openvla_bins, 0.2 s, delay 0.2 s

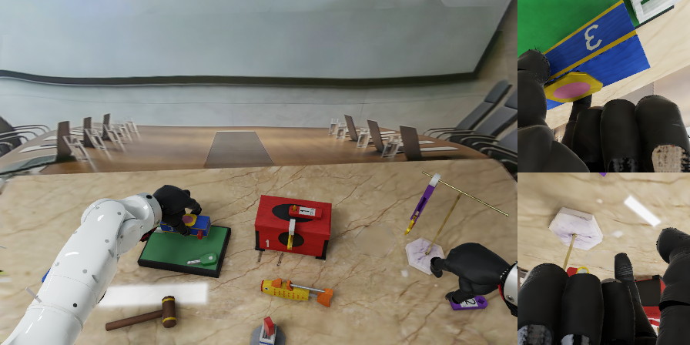R 400 239 757, -43 68 59, 13 70 -71, 37, tips 2 -122 191, 7 -170 191, -3 -130 114, 11 -124 105, 25 -126 96. L -176 130 897, 32 72 62, 18 -69 70, 37, tips -21 131 204, -18 170 191, -25 138 99, -4 131 97, 12 130 94. Camera 810, -2 -70 -71

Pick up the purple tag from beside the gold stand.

168 133 137 130 131 125 104 128 128 128 128 128 128 128 128 128 128 128 128 128 128 128 128 128 128 128 128 128 0 128 128 128 128 128 128 128 128 128 128 128 128 128 128 128
